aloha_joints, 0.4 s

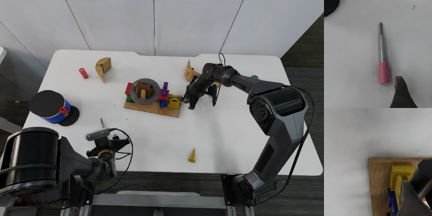R joints 19 116 -75 17 46 108, 367 -126 93, 5 29 -96, -98 18 1, 20. L joints -77 103 -12 -96 -46 1, 180 212 73, 67 20 -72, 33 -94 4, 39. Camera -12 3 765, 44 -2 -90, 0 -100 2
[-1.343, 1.796, -0.204, -1.673, -0.803, 0.010, 0.39, 0.325, 2.019, -1.310, 0.298, 0.810, 1.883, 0.20]

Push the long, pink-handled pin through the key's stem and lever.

[-1.344, 1.837, -0.159, -1.664, -0.783, -0.084, 0.40, 0.325, 2.019, -1.310, 0.298, 0.810, 1.883, 0.00]
